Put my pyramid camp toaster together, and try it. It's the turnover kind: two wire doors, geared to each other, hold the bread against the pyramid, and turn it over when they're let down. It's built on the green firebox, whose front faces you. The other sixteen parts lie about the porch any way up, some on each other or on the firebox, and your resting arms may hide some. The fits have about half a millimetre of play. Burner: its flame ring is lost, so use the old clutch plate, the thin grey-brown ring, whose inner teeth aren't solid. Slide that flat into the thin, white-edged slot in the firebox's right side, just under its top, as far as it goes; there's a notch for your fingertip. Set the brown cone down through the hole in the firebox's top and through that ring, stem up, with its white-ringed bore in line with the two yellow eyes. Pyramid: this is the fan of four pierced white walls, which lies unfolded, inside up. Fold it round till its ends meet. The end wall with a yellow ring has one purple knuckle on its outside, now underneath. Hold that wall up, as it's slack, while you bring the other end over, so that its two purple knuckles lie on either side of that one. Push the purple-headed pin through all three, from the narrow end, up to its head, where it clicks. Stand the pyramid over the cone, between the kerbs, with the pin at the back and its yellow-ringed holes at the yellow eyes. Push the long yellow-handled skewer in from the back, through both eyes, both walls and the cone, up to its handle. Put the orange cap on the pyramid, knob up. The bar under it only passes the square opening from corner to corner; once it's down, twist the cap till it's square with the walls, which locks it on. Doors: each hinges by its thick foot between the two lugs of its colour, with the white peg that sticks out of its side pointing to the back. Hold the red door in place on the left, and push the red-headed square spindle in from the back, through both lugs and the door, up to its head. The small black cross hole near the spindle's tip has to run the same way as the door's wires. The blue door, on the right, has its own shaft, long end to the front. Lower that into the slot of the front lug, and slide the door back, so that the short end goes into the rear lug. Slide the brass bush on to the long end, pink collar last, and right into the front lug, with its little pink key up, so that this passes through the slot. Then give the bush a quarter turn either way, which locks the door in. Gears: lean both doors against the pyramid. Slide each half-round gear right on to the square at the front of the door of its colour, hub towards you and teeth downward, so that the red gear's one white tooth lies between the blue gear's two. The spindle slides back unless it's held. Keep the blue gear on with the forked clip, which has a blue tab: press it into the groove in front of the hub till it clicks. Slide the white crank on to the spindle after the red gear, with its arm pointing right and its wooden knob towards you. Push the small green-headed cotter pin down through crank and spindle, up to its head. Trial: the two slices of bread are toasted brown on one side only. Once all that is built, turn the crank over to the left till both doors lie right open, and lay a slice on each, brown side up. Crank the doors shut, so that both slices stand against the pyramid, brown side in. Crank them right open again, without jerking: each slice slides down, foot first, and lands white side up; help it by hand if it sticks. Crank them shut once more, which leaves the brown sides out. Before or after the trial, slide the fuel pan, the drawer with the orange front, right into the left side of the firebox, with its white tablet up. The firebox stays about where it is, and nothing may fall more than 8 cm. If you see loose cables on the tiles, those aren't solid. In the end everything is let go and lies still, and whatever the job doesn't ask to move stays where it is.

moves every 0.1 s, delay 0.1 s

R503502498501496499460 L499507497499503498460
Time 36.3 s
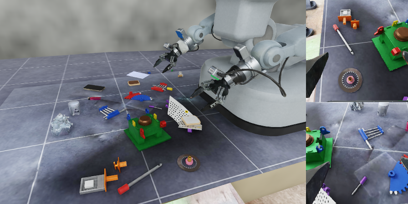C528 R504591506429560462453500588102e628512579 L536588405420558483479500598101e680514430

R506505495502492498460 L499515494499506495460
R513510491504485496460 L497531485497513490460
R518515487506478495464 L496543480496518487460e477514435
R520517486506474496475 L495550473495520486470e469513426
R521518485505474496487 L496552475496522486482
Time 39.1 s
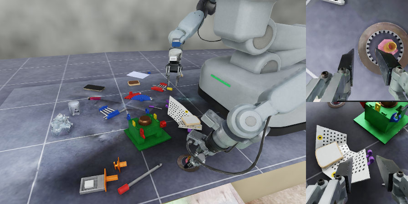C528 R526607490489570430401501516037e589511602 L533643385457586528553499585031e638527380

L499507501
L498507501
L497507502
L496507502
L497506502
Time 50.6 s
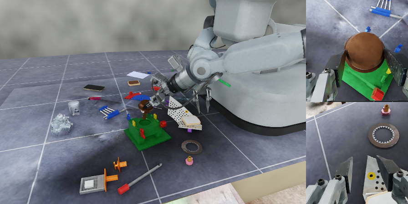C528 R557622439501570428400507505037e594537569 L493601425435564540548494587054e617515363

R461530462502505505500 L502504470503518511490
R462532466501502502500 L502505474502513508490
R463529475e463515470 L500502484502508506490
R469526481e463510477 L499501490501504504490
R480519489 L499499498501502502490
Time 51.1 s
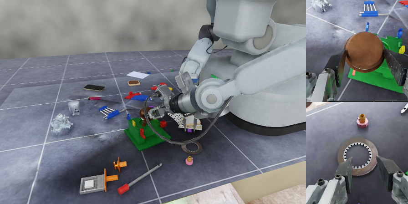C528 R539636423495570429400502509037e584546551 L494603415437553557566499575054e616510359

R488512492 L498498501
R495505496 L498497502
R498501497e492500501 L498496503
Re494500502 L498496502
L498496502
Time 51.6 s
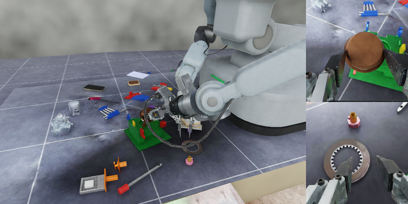C528 R536638421495570429400502509037e578548548 L494603414437553557567499575054e615511359

L498496502
L498497502
L499497502
L499497502
L499498502
L499498502
L499498501
L499498501
L499498501
L499498502
L499498502
L499498501
L499498501
L499498501
L499498501
L499498501
L499498501
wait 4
R500503500500501500500
R500506500500503500500
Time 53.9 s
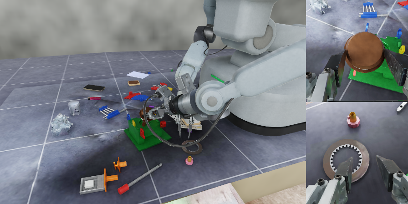C528 R536639421494571430401502510037e578548548 L494602415437553557567499574054e615511359

R501507499500503500500
R502508500500503500500e495500501
R501508500500503500500e492500503
R501508500500502501500
R501507499500503500500
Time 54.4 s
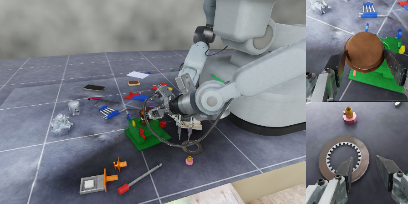C528 R536643421490571430401501515037e577548547 L494602415437553557567499574054e615511359

R502508499500503500500
R502507500500503499500e494500501
R500507499e489500501
R499506497
R499505495
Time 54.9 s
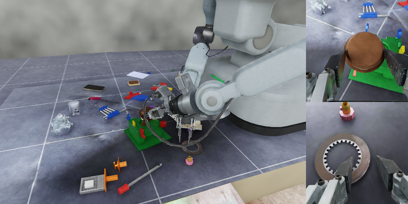C528 R536646420488571431402501519037e575548546 L494602415437553557567499574054e615511359

R500504495
R500504497e489500499
R500503499e487499502
R500503501
R500503502
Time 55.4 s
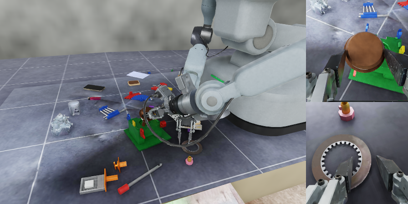C528 R536647418488571430402502519037e572548545 L494602415437553557567499574054e615511359

R501504503
R500500500
hold
R500499501
hold
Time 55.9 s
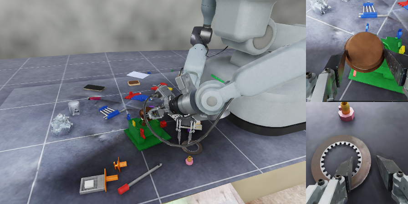C528 R536647418488571431402501519037e571548545 L494602415437553557567499574054e615511359

hold
hold
hold
R501500500499500500463
R501500499499500500463
R501500500500500500475
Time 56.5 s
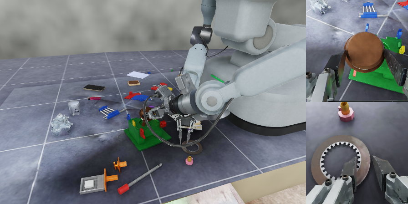C528 R535647418488570430402501519018e571548545 L494602415437553557567499574054e615511359

R501501501500500500483
R501501501500500500483
R500501500500500500483
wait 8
R501494501
R501488501
R500470500
R498454497
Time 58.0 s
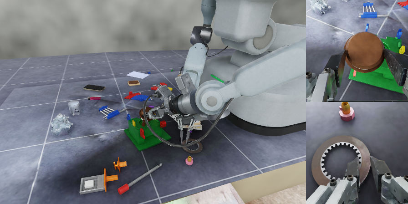C528 R536644420488572432402501519018e571547548 L494602415437553557567499574054e615511359

R496439496e495494524
R496433496e494494523
R489433501498502501490
R482435505498505501490
R470447517499508501490
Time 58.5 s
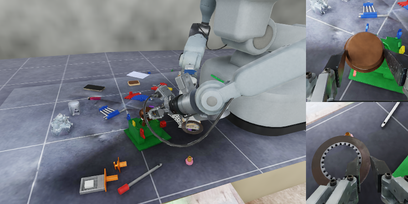C528 R531616422486572433403501522018e571545558 L494602415437553557567499574054e615511359

R463455523498509500490
R456468529499510501490e496492519
R453476531499511501490e495493517
R452485533500512501490
R450490534500512501490
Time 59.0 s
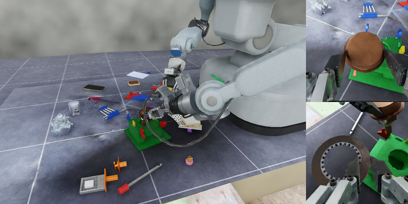C528 R510603437473572436408501540018e570541566 L494602415437553557567499574054e615511359

R452496534499512500490
R450498535499512501490
R451504536500512501490e493495509
R451509536499512501490e491495508
R452517534499511502490
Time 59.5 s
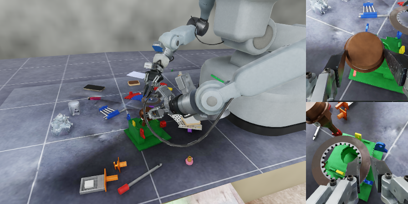C528 R486605454460571442419502558018e569540569 L494602415437553557567499574054e615511359

R455524532500511501490
R468537524500509500490
R478544515499506500490
R491544509e491503492
R496538505e490502493
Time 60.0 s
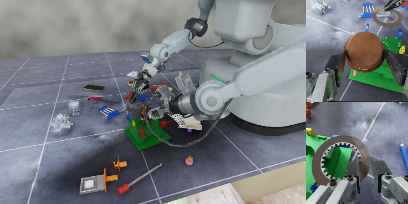C528 R471623464453570447427502568018e567541567 L494602415437553557567499574054e615511359

R498524501
R499515500
R499504497
R499499497
R499497496
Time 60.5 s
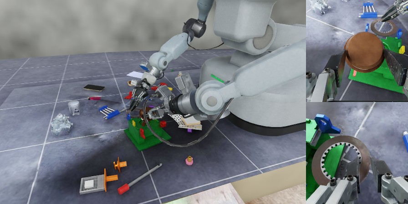C528 R470630465453571448427502569018e565542565 L494602415437553557567499574054e615511359

R499497496
R500497496
R500497497
R500497497
R500497497
R500497497
R500497497
R500497497
R500498498
R500498499
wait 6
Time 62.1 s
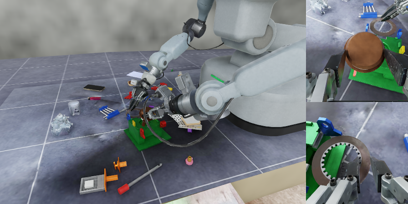C528 R470629465453570447427502568018e565542565 L494602415437553557567499574054e615511359

hold
R501501499499501501490
R502501498
R503502496
R503501495
R504501494
R505501494
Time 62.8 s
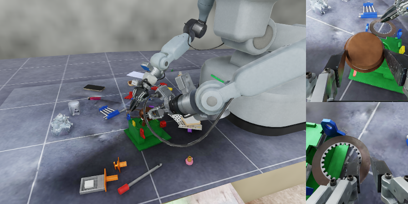C528 R471629463452569447427502569018e566542564 L494602415437553557567499574054e615511359

R505501493
R503500495
R503501495
R504501494
R504501495
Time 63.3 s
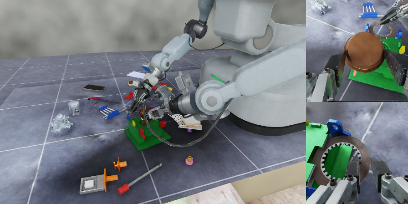C528 R473629460451569447428502569018e567543563 L494602415437553557567499574054e615511359

R504501495
R506501493
R507501491
R507502491
R507502492
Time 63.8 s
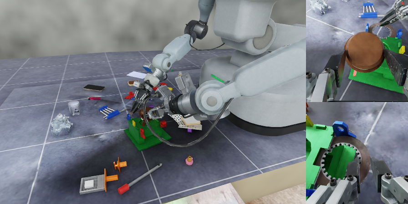C528 R475629457451569447427502569018e567543561 L494602415437553557567499574054e615511359

R505501494
R504501496e497499501
R505501494e496499501
R504501494
R504501493
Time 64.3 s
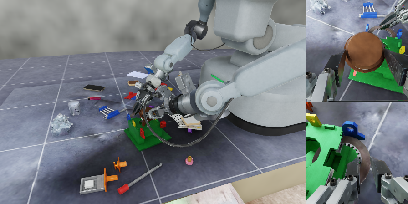C528 R476629455451569447427502569018e567544560 L494602415437553557567499574054e615511359

R505501493
R504501493
R504501494
R503501496
R501501498
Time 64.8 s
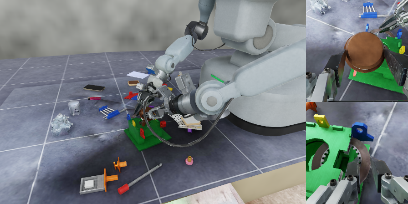C528 R478629452452569447427502569018e567544559 L494602415437553557567499574054e615511359

hold
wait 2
R500501500500500500514
R500501500500500500508
R500501500500500500506
hold
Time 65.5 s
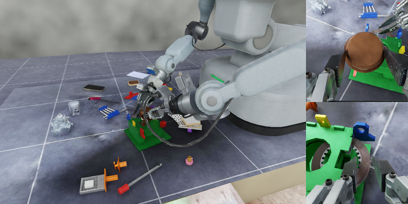C528 R478629451452569447427502569025e567544558 L494602415437553557567499574054e615511359

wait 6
R500496502501502498500
R500492503503503495500
R498491503506506492475
R496494504509508489475
R495495504509509488485e462496495
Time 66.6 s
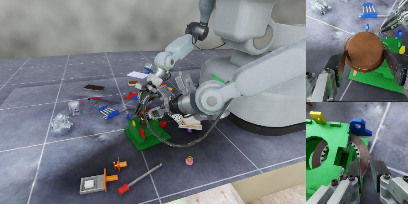C528 R479629454457580458433503574000e562543557 L494602415437553557567499574054e615511359

R494495505509509488500e427481512
R494497509512506489500
R496498509513506489500e425472497
R495501506510504493500
R494505504506502497500
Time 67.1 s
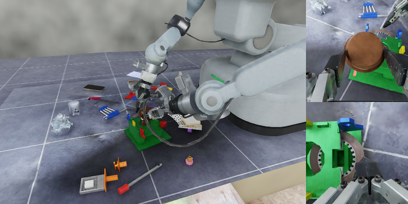C528 R477628456469592477446503584000e537537555 L494602415437553557567499574054e615511359

R500509504503502497500e485493495
R501509504503501497500e483491496
R497507505503501498500
R498505503
R500503501e490494499
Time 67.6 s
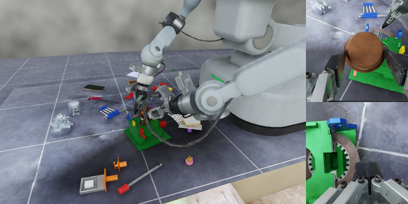C528 R477631457473595481448502585000e530533552 L494602415437553557567499574054e615511359

Re490494500
R498500503
R499500503
R500500502
hold
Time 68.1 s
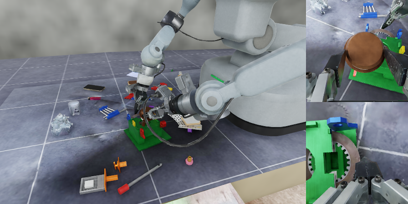C528 R477632457474595482448502585000e528532551 L494602415437553557567499574054e615511359

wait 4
R501500500
R503500497e487492499
R504500495e483489497
R501498495
R502499495
R504500493e488492494
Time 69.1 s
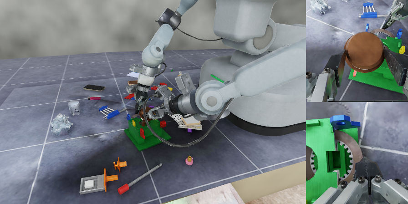C528 R479632456473595482448502585000e524529551 L494602415437553557567499574054e615511359

R503500493e484489495
R504500493
R505500492
R505500492
R504500492e488492492
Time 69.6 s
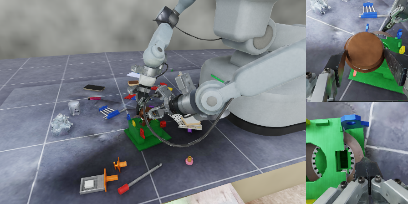C528 R481631452473595482448502585000e520527549 L494602415437553557567499574054e615511359

R504501493e486489492
R501499495
R502500495
R503500494
R504500493e492494492
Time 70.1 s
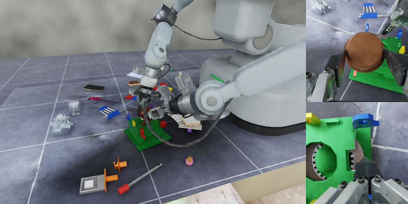C528 R482631449474595482448502585000e517525546 L494602415437553557567499574054e615511359

R504500493e490493492
R502500494
R502500494
R503501494
R504500493
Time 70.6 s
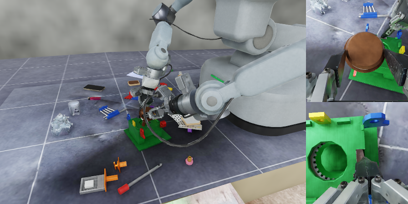C528 R484631446473595482448502585000e515523543 L494602415437553557567499574054e615511359

R503501495e494495493
R502501498e494495495
hold
R500500498
R500500498
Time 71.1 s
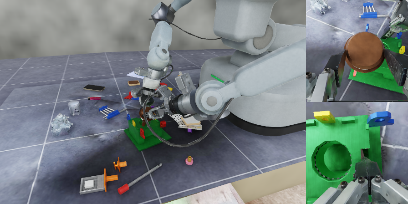C528 R485632446473595482448501585000e513522543 L494602415437553557567499574054e616511360

R500500498
R500500498
R500499498
R501499498
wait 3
R499494501 L500501501504498499490
R498488503 L500501502507496498490
R495478506500498500500 L501504503514491495490
R492472509499497500500 L501504504520488493490
R495477504495489501500 L502506504523488492490
R502485499492481502500e486474526 L502507503524488491490
